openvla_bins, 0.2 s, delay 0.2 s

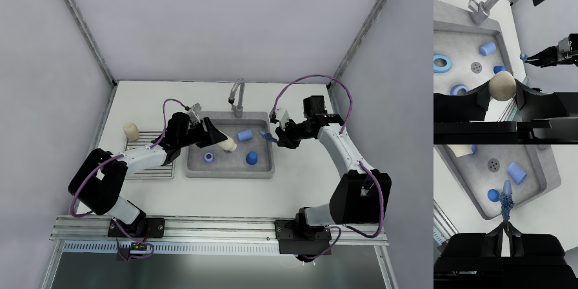R 243 -8 909, -55 12 82, 47 -77 43, 11. L 12 -26 904, 79 -27 56, 54 -14 -83, 52. Camera 931, 1 -50 -86

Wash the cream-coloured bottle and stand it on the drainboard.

113 129 128 127 124 123 0 123 129 133 119 132 121 29
